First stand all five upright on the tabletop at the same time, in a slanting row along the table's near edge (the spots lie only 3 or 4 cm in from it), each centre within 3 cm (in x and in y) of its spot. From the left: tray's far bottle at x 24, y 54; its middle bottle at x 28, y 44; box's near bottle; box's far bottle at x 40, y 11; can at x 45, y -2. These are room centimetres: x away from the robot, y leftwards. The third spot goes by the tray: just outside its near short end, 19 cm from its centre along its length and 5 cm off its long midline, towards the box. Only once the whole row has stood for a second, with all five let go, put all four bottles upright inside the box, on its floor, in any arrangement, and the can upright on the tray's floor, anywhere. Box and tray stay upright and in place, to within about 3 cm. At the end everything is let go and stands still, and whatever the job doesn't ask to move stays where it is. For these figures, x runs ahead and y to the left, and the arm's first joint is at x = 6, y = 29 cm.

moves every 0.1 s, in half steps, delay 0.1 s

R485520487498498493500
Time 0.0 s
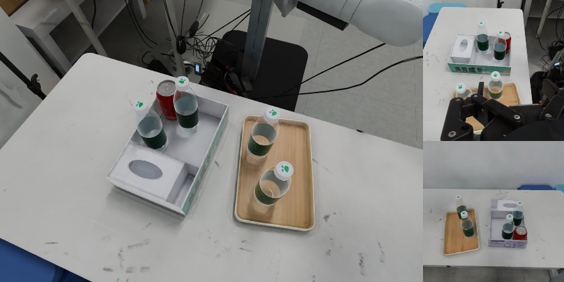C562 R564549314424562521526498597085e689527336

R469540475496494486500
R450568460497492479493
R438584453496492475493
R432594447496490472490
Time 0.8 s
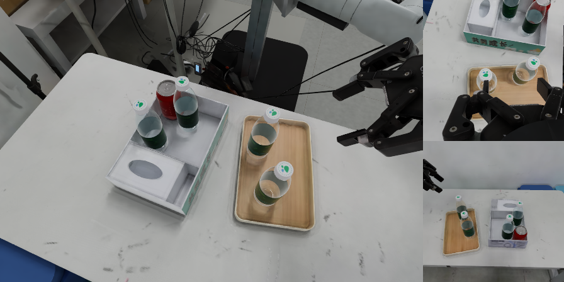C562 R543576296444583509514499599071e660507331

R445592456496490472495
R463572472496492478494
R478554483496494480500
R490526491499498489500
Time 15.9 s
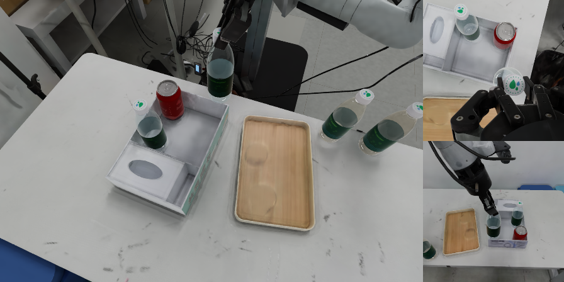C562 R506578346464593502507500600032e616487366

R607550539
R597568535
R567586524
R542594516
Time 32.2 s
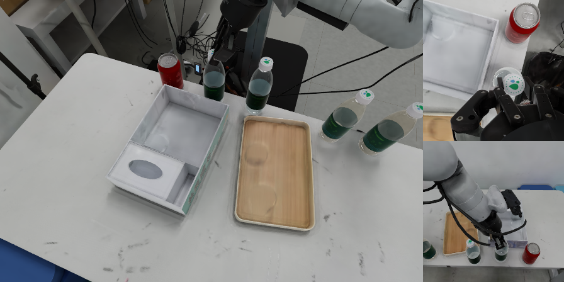C562 R500605363463593503506500600032e610487364

R500502500500500500489
R500502500500500500489
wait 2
R501470501
R501440501
R493394502
R492366503
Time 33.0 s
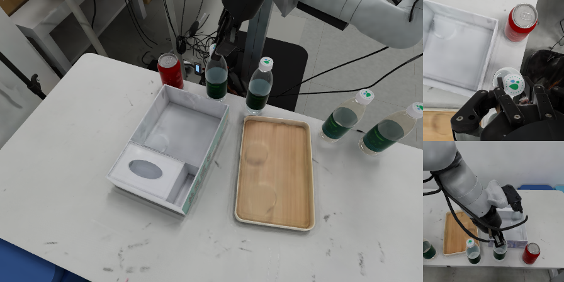C562 R502598363464593502506500600032e611487364

R472376483
R452400463
R428452431
R411490410
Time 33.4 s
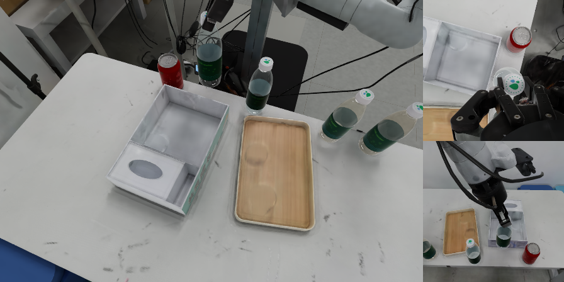C562 R495577358463593502507500600032e609488362

R406528404
R410544409
R414556413
R417562413
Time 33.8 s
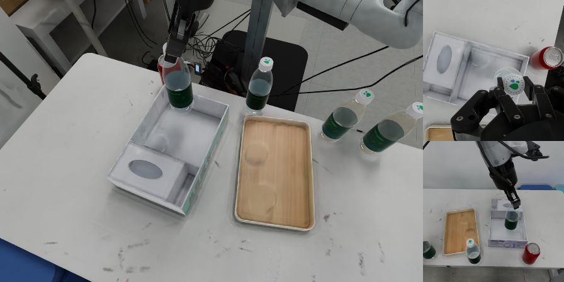C562 R478583339463593502506500600032e591493350

R432574429
R444582442
R471566472
R487548491
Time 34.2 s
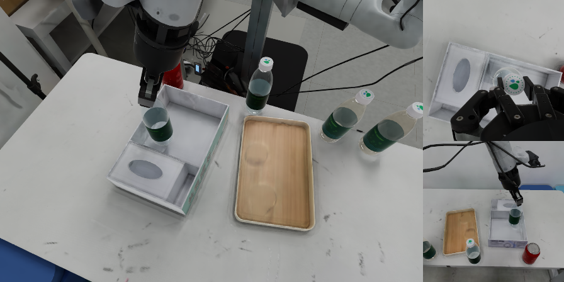C562 R465598325463593502506500600032e578500340

R497526500
R499516499
R499504499500500500520
R499498499500500500520
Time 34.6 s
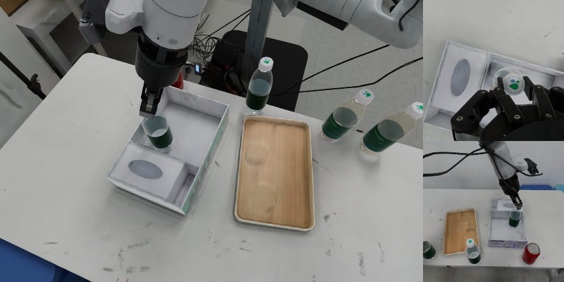C562 R464604325463593502506500600034e576502338

R499498499500500500515
hold
hold
hold
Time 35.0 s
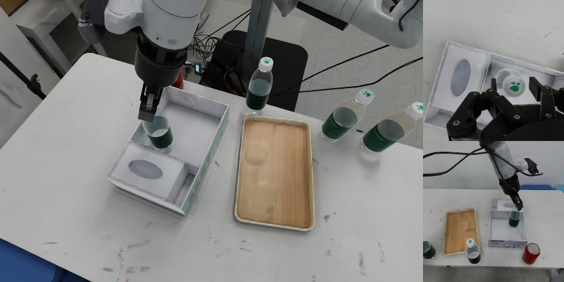C562 R464604325463593502506500600051e576501338

R500468500
R501438501
R523408513500500503505
R550398525499500501505
R585420540499500501506
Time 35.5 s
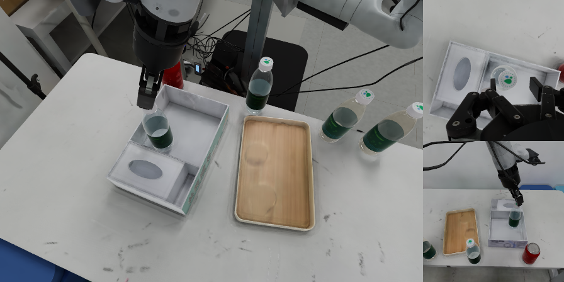C562 R468592326464593503506500600054e581499341

R605448550
R624476556500500500505
R624486556
R625496558
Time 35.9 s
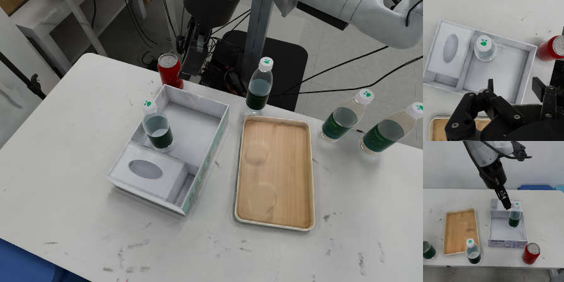C562 R490584336464593502506500600060e602491349

R625500558
R624510556
R624516556
R615530551
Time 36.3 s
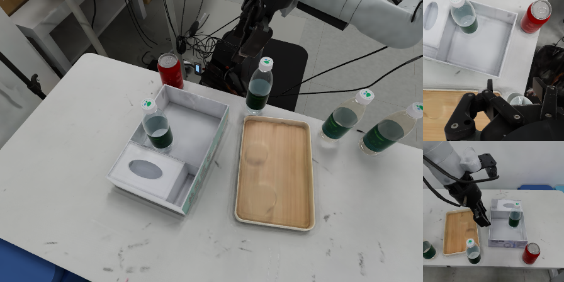C562 R515585348464593502506500600061e627489356

R605540548
R564548527
R528548511
R507530501e506500508
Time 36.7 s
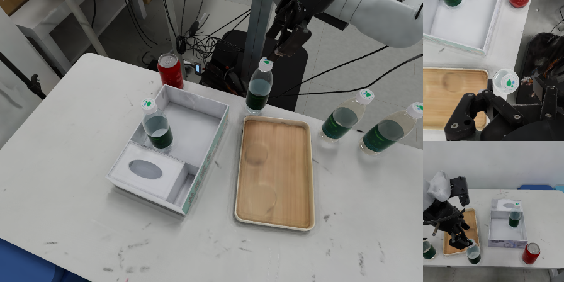C562 R531594355463593502506500600061e644491362

R504510501e503500508
hold
hold
hold
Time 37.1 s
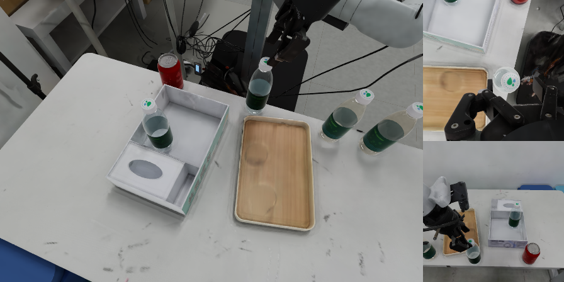C562 R532596355463593502506500600061e644491362

R499524501
R496548502
R500550500500500500490
R500538500500500500490
R501520501500500500463
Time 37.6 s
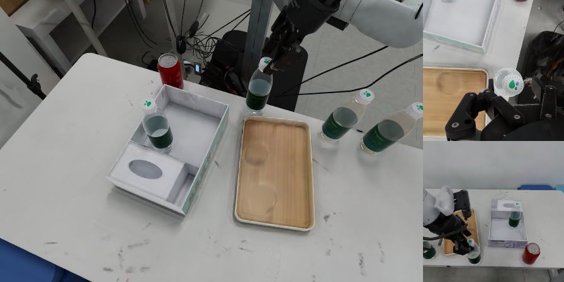C562 R531604356462593502506500600055e642491361

R501508501501500499468
R500502500500500500480
R500502500500500500489
R500502500500500500489
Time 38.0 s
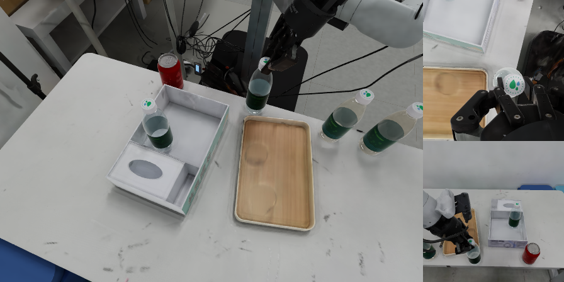C562 R531605356462593502506500600032e642491361

R501500499500500500489
hold
R499472501
R498442506
R472402502
R454382494
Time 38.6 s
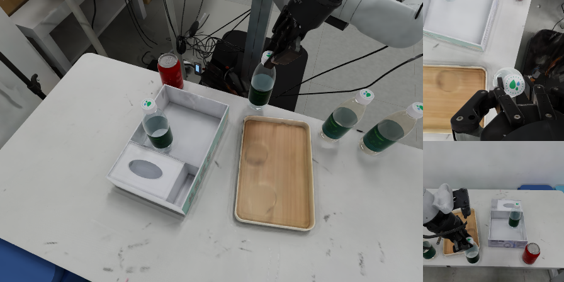C562 R532599356464593502506500600032e641491362

R421396478
R398422468
R381452459
R377466455
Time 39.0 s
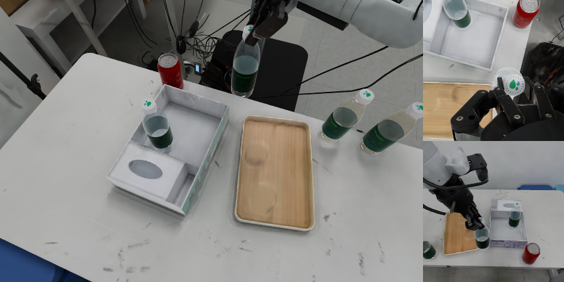C562 R516580351463593502506500600032e629489361

R374474461
R372476466
R372492485
R374508500
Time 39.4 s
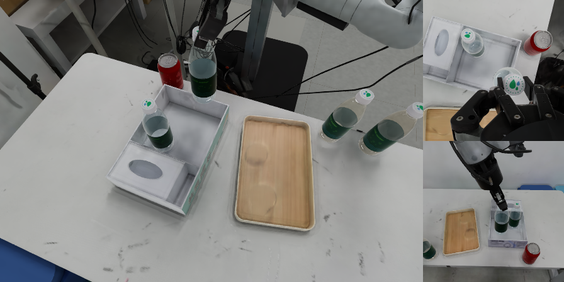C562 R491575343463593502506500600032e605489356

R403556507
R428592506
R468608503
R487604502
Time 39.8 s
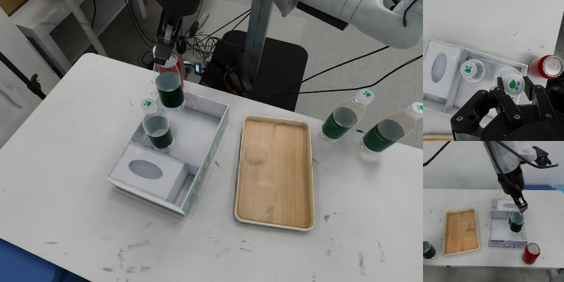C562 R473588344462593502506500600032e587493354

R500576500
R501550501
R499524499
R499516499
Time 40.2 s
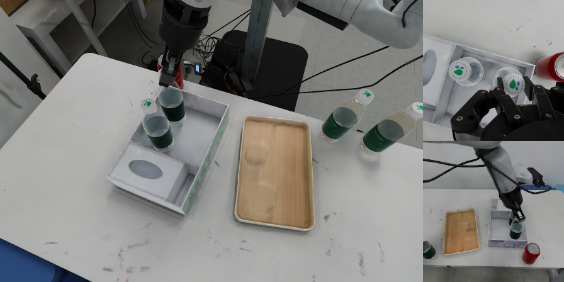C562 R472603344463593502506500600032e584494352

R496504499500500500520
R497500500500500500520
R497500500500500500514
hold
